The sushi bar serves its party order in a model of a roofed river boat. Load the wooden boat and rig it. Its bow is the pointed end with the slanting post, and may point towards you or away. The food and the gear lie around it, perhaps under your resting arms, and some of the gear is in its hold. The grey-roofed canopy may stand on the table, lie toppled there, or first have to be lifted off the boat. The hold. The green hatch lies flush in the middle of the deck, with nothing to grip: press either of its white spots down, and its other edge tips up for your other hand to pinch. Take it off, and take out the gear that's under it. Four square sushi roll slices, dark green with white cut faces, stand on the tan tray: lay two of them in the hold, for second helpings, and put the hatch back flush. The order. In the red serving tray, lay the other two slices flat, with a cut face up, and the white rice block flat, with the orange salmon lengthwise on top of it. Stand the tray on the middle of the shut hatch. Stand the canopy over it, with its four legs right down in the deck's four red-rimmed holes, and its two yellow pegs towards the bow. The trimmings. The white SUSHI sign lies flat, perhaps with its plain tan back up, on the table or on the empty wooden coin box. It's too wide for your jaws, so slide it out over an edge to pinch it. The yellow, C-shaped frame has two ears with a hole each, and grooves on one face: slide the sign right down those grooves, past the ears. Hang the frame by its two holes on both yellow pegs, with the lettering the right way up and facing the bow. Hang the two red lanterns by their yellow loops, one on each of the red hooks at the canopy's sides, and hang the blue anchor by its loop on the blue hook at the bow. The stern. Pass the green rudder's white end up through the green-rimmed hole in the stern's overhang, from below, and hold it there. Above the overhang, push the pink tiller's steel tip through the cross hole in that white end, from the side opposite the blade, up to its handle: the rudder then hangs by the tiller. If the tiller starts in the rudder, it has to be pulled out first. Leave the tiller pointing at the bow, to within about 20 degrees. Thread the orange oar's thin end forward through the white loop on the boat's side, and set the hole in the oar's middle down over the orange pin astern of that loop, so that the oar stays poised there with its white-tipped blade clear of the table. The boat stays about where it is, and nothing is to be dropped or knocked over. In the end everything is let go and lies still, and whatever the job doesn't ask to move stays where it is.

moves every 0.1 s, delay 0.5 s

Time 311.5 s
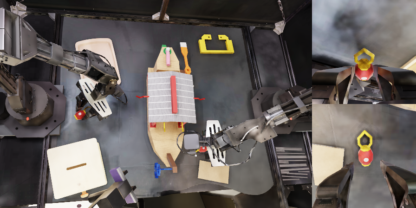C569 R580708282499600501493499600044 L466706308459586469442501581027

R502501499 L518490508505511481490
R501500499500500500500 L518489508506510480490
L518488507506510480490
L519487507506510480490
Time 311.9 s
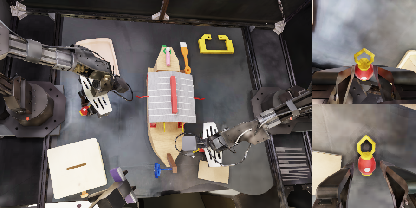C569 R580715282500600501493499600044 L472700311477595478450508586027

R501499499500500500460 L521486506507511481490
R501500499500500500460 L523486506507510481490
R500500498500500500469 L526486505507510481490
R501499499500500500473 L528486505507510481490
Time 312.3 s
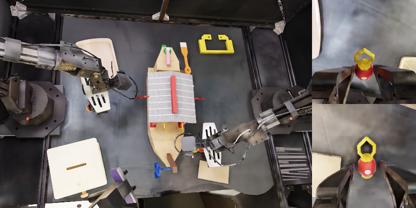C569 R580715282500600501492499600044 L478697314498599486463512592027

R500499499500500500473 L530488504507510482490
R501500498500500500473 L530490503507509483490
L525492502505507487490
L521494501504506490490
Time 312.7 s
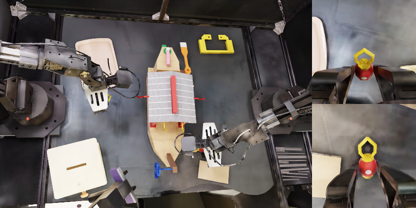C569 R580715282500600501492499600027 L485692317520598494476511597027

L518496501504505492490
L517497500503504493490
L515497499503504494490
L512499500503504495490
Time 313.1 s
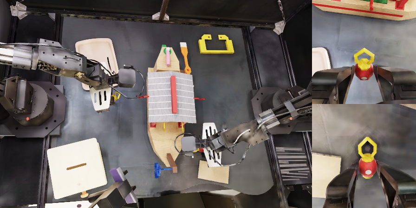C569 R580715282500600501492499600027 L495687318539592499488506599027

L512499500502503496490
L511499500502503496490
L511499499502503496490
L509498499502502496490
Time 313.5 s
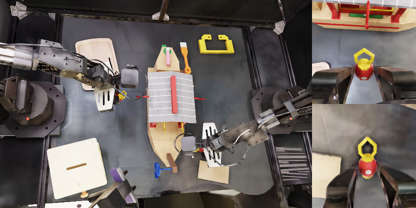C569 R580715282500600501493499600027 L499686319546589501492504600027

L507499499501502498490
L504500499
L503501500
L503500500
